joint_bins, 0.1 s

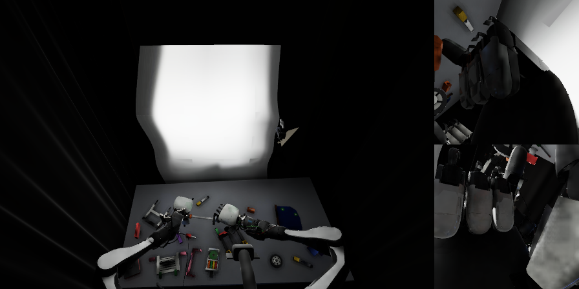R joints -35 -71 57 -2 27 -71, 410 26 130, -14 52 -84, -63 -70 -34, 35, tips 31 105 75, 33 44 81, 25 75 10, 40 75 -2, 55 74 -17. L joints 32 -52 56 -81 -27 138, 472 213 118, -1 -51 -86, 99 -12 6, 19, tips 35 -96 68, 35 -50 70, 16 -73 11, 30 -72 -4, 44 -72 -18. Camera -56 55 1193, 70 -2 -71, -4 -100 -2

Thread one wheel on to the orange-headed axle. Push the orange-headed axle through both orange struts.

128 127 133 98 130 153 83 128 128 128 128 128 128 128 128 128 128 128 128 128 128 128 128 128 128 128 128 128 0 128 128 128 128 128 128 128 128 128 128 128 128 128 128 128
